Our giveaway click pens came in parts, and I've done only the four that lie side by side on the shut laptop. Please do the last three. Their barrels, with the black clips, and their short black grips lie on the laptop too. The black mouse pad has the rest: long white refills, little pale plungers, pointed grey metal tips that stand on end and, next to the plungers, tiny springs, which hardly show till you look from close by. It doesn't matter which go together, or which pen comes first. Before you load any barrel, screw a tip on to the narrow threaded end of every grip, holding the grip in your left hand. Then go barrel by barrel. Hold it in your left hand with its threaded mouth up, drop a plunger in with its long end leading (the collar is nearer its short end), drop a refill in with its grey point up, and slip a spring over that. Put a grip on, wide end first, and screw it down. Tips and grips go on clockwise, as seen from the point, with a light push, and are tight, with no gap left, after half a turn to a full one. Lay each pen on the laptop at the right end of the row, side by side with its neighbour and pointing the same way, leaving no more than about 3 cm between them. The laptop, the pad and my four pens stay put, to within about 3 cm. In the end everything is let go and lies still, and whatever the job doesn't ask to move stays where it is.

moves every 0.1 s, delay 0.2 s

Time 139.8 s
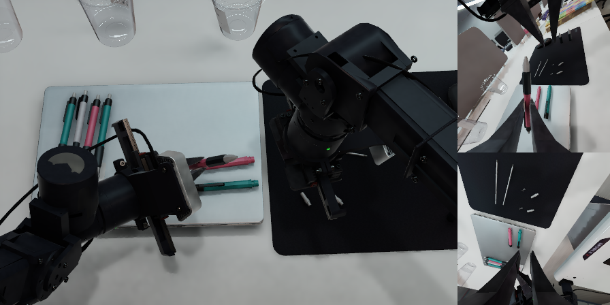C564 R521677332490599506510507401018 L488681339571545554521560422009

R542527507493559495500 L472519510502532551492
R542527507494553495500 L472519508498537549492
R533521505497536497500 L472518504494542543492
R524516504498522498500 L471518502490546539492
R511508502499509499500 L471518501485549533492
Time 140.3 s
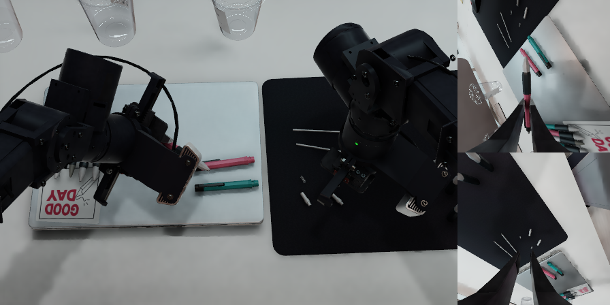C564 R542690336500600499431499427018 L477687348538588530438548438009

R503503499499503500500 L471516500482551529492
R500503497 L471516500480545522492
R500502497 L471517501480540516492
R500502498 L476517504485526510492
R500502497 L482517505490515505492
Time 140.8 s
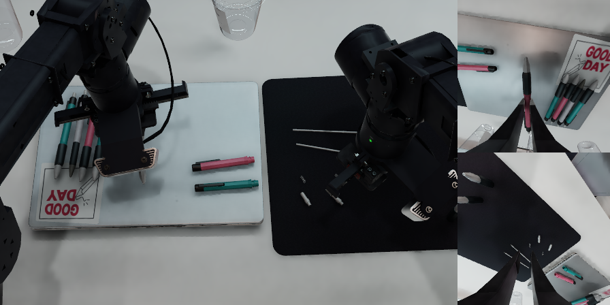C564 R545691337501600500426500433018 L467695354508600495401507488009

R500502497 L492513504494507502492
R500501498 L497511502496503501492
L498507498497501501492
L499504497
L499504497
